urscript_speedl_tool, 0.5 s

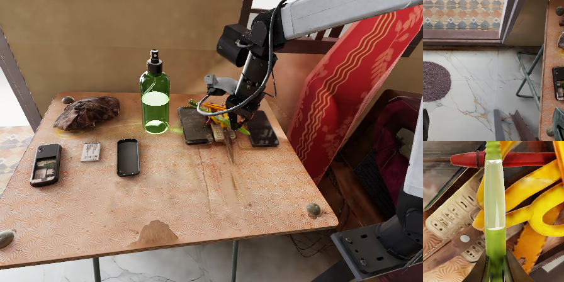R 114 365 464, -8 100 5, 46 0 89, 12. L -488 94 243, -11 89 45, 96 -1 26, 98. Camera 402, 9 68 73, 99 -14 0

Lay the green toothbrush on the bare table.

speedl(in_tool([0.002, -0.008, -0.105, -0.01, 0.00, -0.03]), a=5) # right
rq_move(255) # right
speedl(in_tool([0.000, 0.000, 0.000, 0.00, 0.00, 0.00]), a=5) # left
rq_move(0) # left
